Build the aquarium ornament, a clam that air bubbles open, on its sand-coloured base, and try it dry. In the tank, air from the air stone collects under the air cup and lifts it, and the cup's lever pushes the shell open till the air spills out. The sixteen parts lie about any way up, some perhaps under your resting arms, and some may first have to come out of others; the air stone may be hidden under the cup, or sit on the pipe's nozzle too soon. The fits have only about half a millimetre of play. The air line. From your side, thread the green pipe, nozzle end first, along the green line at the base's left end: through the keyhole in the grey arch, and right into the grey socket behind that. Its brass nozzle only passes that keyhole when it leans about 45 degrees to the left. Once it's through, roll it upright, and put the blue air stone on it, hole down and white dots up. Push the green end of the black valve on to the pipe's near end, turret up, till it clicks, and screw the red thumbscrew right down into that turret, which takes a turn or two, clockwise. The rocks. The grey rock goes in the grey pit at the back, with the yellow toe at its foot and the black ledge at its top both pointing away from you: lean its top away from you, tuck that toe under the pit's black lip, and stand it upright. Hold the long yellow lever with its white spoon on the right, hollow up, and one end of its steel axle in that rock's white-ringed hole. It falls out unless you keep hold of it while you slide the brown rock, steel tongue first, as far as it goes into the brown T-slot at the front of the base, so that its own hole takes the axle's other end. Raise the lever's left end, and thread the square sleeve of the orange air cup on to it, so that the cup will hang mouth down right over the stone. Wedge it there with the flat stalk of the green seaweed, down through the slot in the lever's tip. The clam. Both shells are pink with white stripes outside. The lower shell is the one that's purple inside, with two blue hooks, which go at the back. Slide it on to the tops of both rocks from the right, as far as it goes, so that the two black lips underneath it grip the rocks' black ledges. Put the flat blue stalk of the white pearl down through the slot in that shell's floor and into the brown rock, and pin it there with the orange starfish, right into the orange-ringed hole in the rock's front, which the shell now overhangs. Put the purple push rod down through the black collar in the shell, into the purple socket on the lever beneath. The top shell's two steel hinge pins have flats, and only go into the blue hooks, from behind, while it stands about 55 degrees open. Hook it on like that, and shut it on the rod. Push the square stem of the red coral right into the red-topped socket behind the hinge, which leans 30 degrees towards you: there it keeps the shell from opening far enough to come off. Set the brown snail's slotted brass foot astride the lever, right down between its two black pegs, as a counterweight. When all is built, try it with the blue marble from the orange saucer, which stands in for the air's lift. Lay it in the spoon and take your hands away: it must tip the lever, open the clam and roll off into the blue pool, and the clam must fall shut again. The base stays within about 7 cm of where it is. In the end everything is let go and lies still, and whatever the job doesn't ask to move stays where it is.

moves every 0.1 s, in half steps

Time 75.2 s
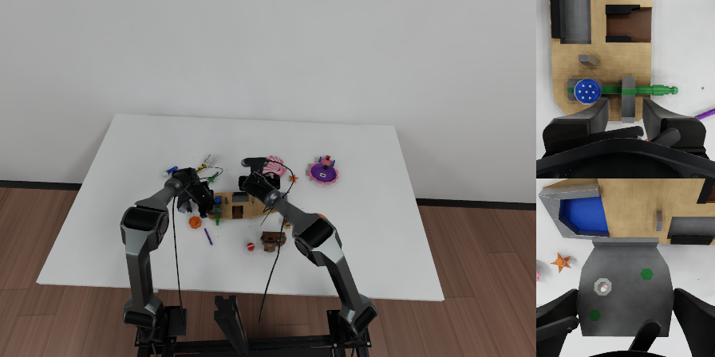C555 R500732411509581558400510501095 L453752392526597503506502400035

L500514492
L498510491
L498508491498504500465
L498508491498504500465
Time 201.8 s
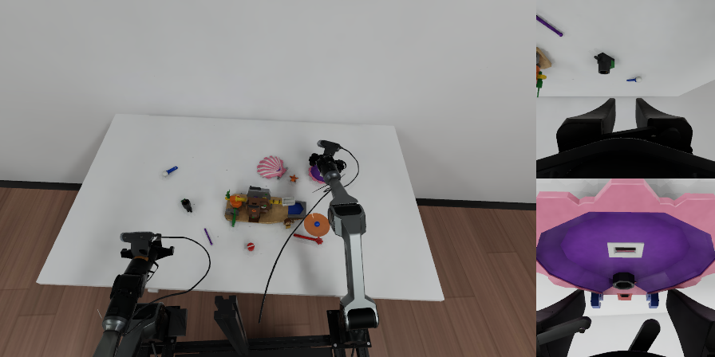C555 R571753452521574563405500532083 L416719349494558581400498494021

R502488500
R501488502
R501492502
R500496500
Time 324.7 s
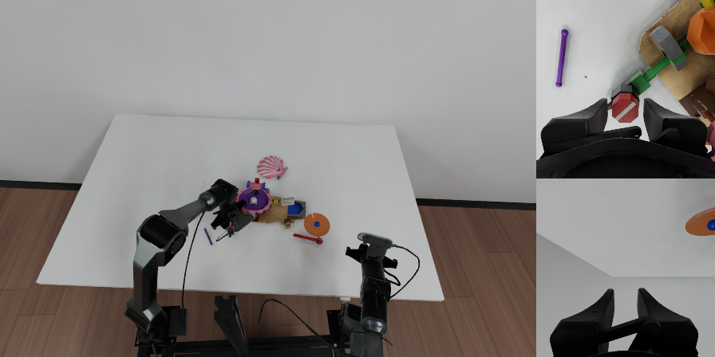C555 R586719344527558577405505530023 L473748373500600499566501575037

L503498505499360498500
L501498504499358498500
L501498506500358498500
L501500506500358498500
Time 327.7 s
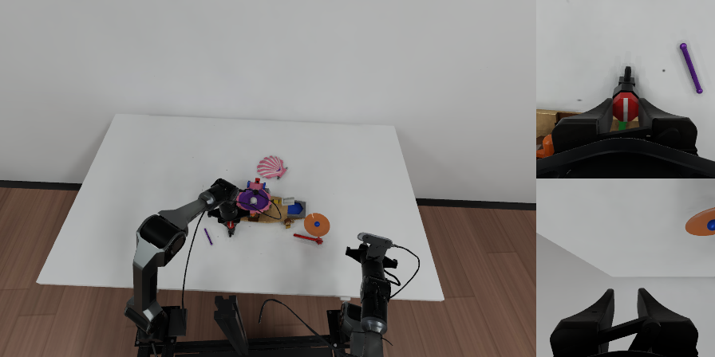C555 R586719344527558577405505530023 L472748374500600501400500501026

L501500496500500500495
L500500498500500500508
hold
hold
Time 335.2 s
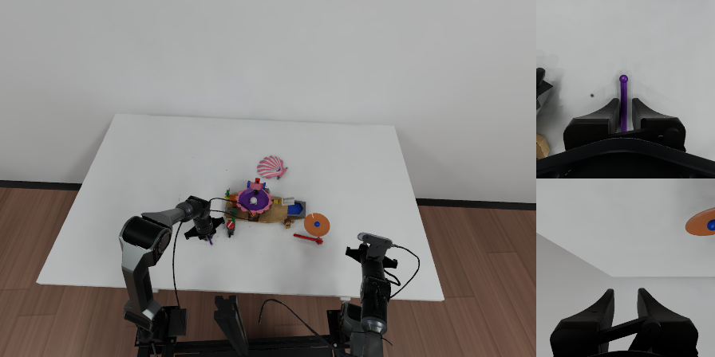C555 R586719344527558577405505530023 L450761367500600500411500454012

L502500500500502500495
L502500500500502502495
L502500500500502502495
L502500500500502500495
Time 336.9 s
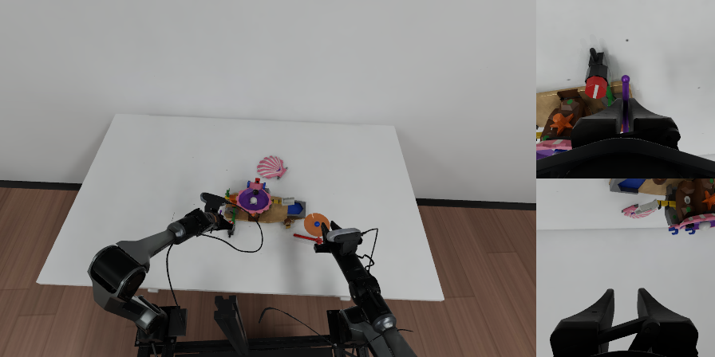C555 R548704355472527592404490474023 L463735373512586550405495532005

R351422533520454536500 L556402523566578509500
R347422532520454538500 L559400522565576511500
R345426529518456537500 L559396522565574513500
R346428525516458537500 L557394522565570513500
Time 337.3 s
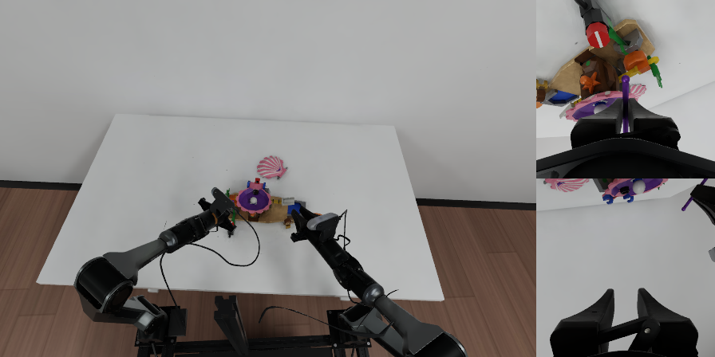C555 R527695360449513585415477453023 L471723377530570565424476560005

R366438530513466532500 L561386521570572517500
R383450536512474527500 L563382519574574517500
R412466543508484516500 L566378518575574522500
R432478546506492508500 L568374516576574524500
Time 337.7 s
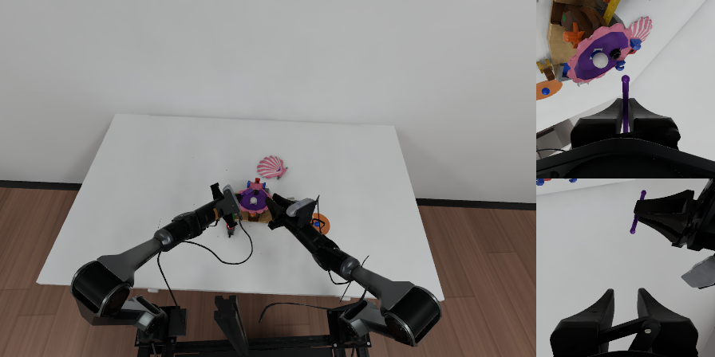C555 R505688368436501577427468439023 L484706381556547569462441571005

R460488530505496503500 L558386514571566523500
R478492513 L547404511560556522500
R491492502 L527440506538534513500
R494490499 L510466502519516507500
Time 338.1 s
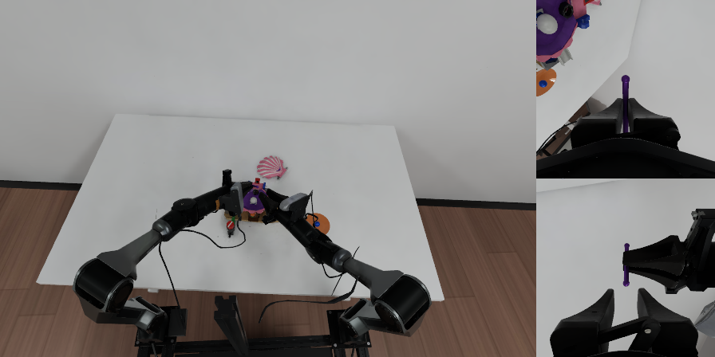C555 R502688371435500576428468438023 L492693382571534562489419557005

R497490497 L500482502508506500500
R497492497 L495486505
R497494497 L495486505
R499494498 L495486503
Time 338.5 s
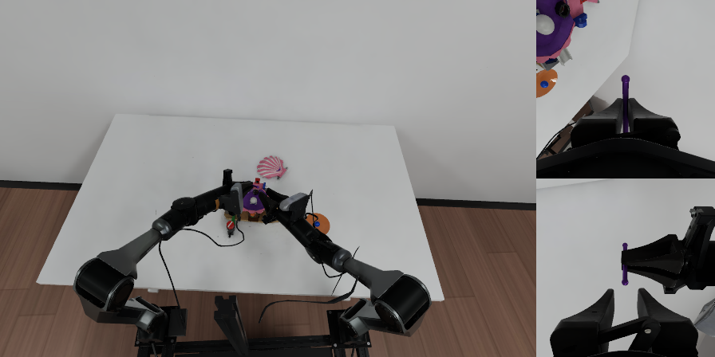C555 R502687371435499576428468438023 L492693382572534561492418556005

L495486503
L498488501
L498490501
L500492500
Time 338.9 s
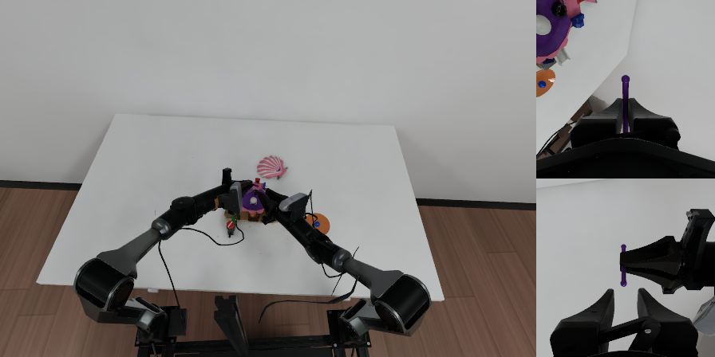C555 R501687371434499575429468437023 L491692383572533561491417556005

L500494498
L500496498
hold
hold
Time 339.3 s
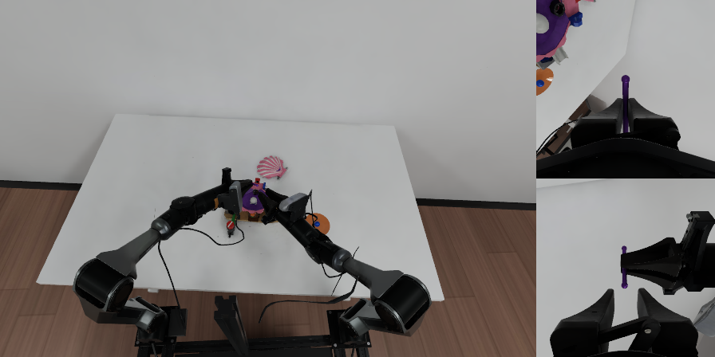C555 R501687371434499575429468437023 L491691383572532561490417556005

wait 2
R491500510
R485498521
R479500526
R485508519
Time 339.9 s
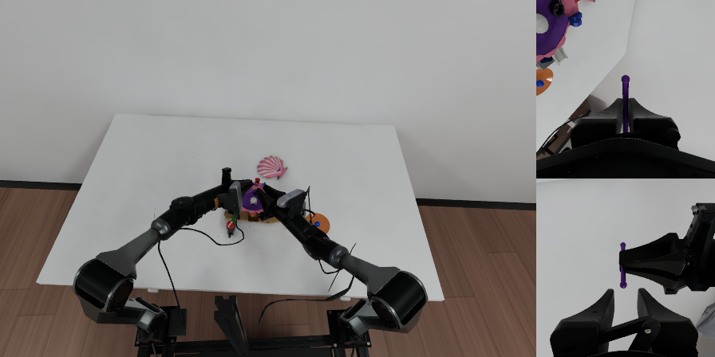C555 R499685374434497575429468437023 L491691383572532561490417555005

R488510516
R489512514
R486510515
R486510517
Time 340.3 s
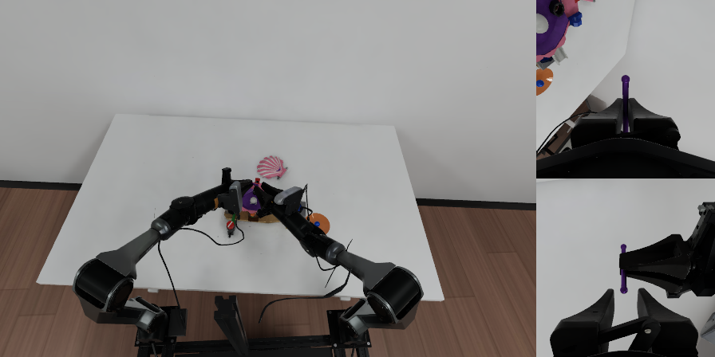C555 R497685376434497575429468437023 L491691383572532561490417555005

R486510517
R488510516
R491512510
R497512505
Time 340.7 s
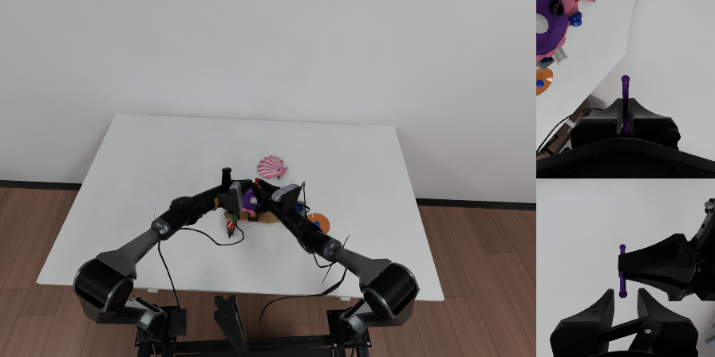C555 R496685377434497575429468437023 L491691383572532561490417555005

R497514503497502497495
R497514503497502497495
R499514504497502497495
R499512504497500497495
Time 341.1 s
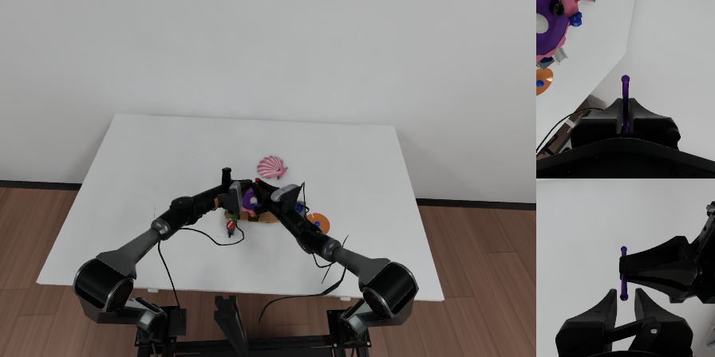C555 R496686378435497576429468438016 L491691383572532561490417555005

R498508501499500498495
R500506500498500500495
R500502500500500500495
R500500500500500500495
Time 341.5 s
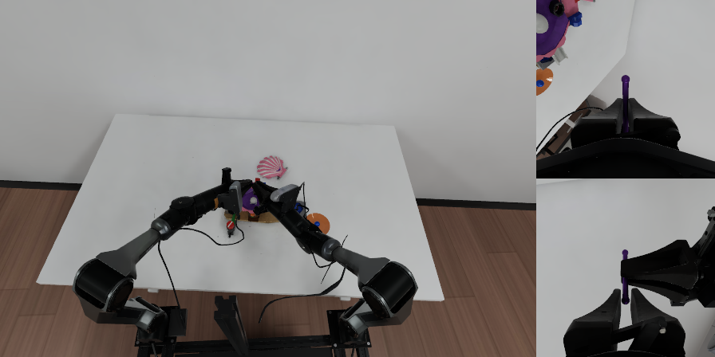C555 R496686378435498576428468438009 L491691383572532561490417555006

R500502500500500500495
R500500500500500500495
R500500500500500500495
R500500500500500500495
R500500500500500500507
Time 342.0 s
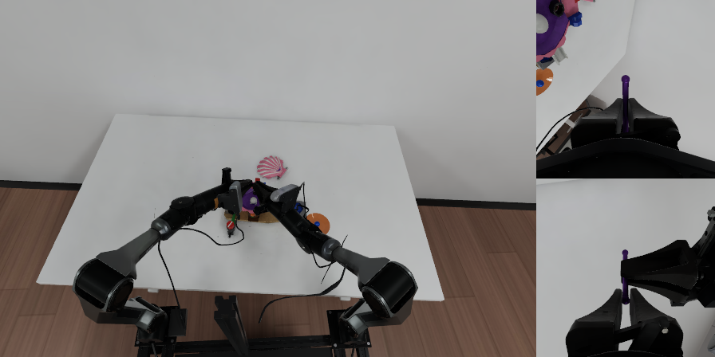C555 R496686378435498576428468438007 L491691383572532561490417555006

hold
hold
hold
hold
L498500500500498500514
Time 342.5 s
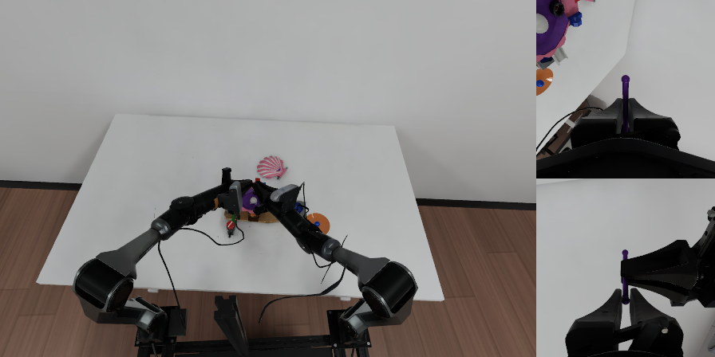C555 R496686378435498576428468438007 L491691383572532561490417555008

L498500500500498500513
L498502501500500500508
L500504500
L502504499
L505504497
L502502499
hold
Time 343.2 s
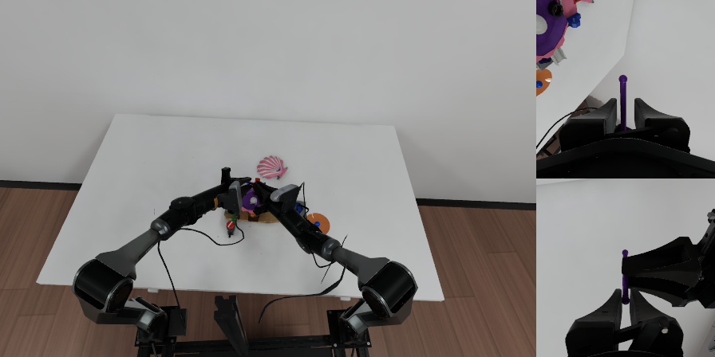C555 R496687378435498576428468438007 L491691383572532562489417555018

hold
hold
hold
hold
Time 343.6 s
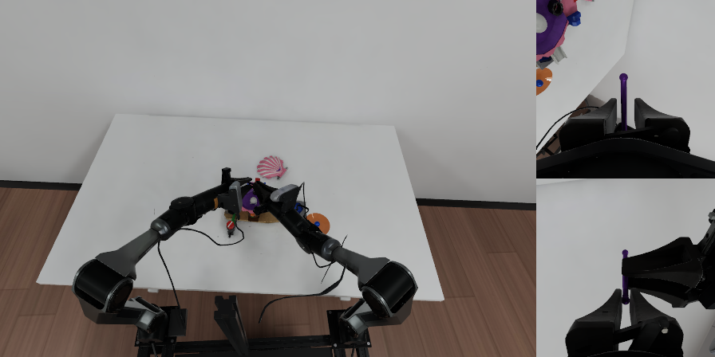C555 R496687378435498576428468438007 L491691383572532561490417555018

R488504524492502490500 L474492478
R476510548486504480500 L451480456498498500500
R466516574475506465500 L416494445490478489500
R463524588469508458500 L395510449482460479500
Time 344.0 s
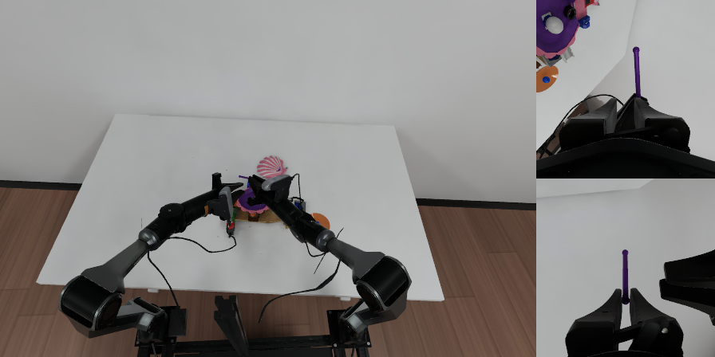C555 R491687386437512577424471442007 L483690375570532563485419557018

R472542592457510447500 L379534457474444471500
R481558588450510441500 L367542464471432466500
R502584570441512435500 L364546466469430466500
R520602554436512430500 L365548464471432466500
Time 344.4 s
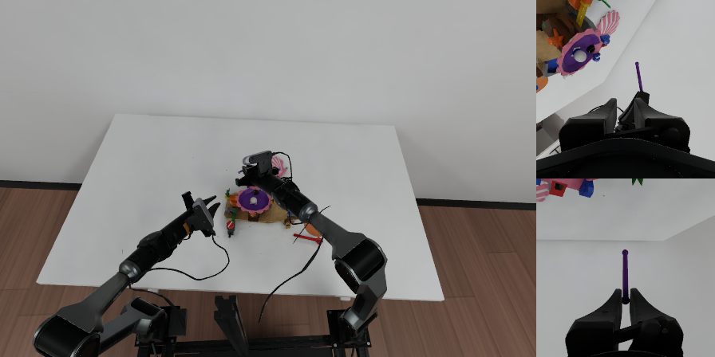C555 R486696400451551570414482453007 L463697369550533580452434558018

R539606528436510432500 L369554461469434466500
R549602510439510436500 L374558458469436468500
R546584496454508452500 L383558456469438468500
R539572493469506466500 L389556455469438466500
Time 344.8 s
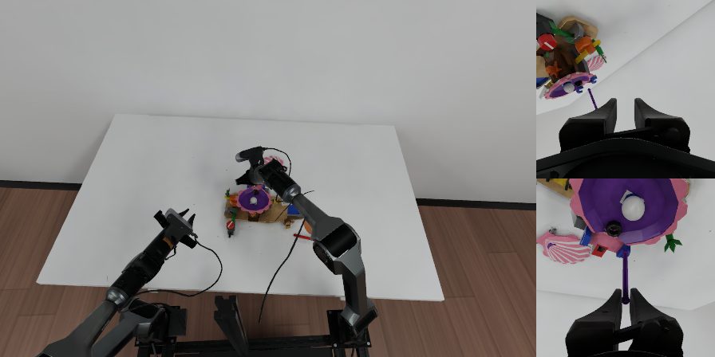C555 R492712401475583550408497460007 L442706362527541587423455545018

R527542498484504482500 L396556455470438462500
R518518502494502490500 L398556453468436460500
R511500505 L404554455471438458500
R509496506 L410550454473438459500
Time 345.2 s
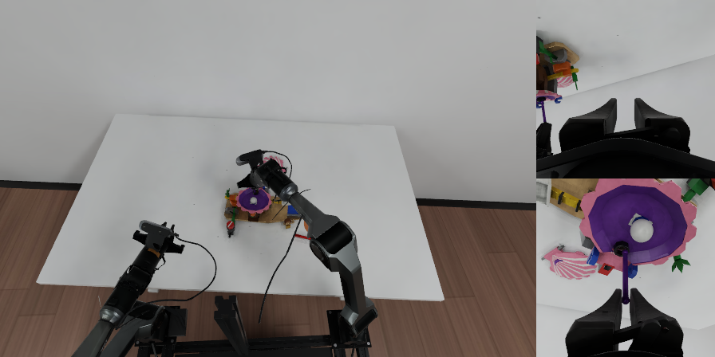C555 R493716401480587546408499461007 L426713355506550586404480518018

R509494506 L426542458478446462500
R509496506 L439538463481452467500
R509498504 L465524475489472479500
R505498503 L485512486494488490500
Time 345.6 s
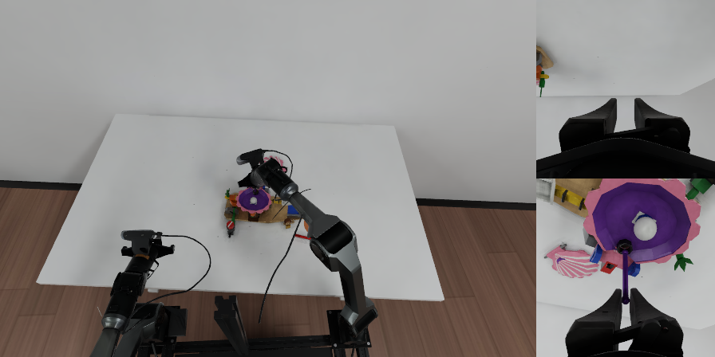C555 R494716401481586546408500461007 L417718350494558581400497495018

L497504493
L499502496
hold
hold
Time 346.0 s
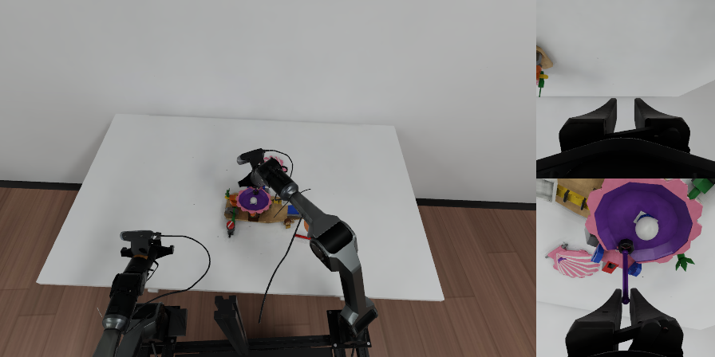C555 R494716401481586546408501461007 L416719349494558581400498494018

hold
hold
hold
hold
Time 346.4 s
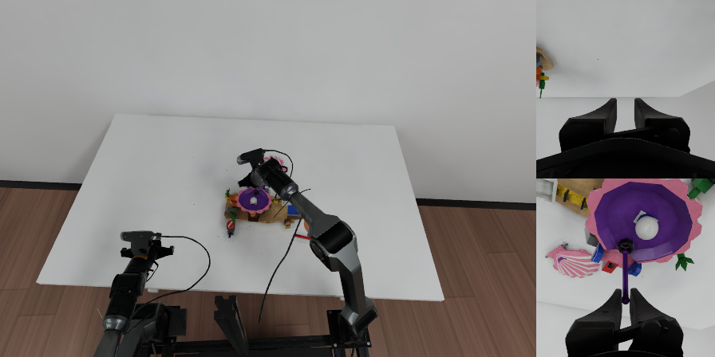C555 R494716401481586546408500461007 L416719349494559581400498494018

hold
R500502500499500504500
R499504498498500508500
R499510498499500506500
R493512496499500506500
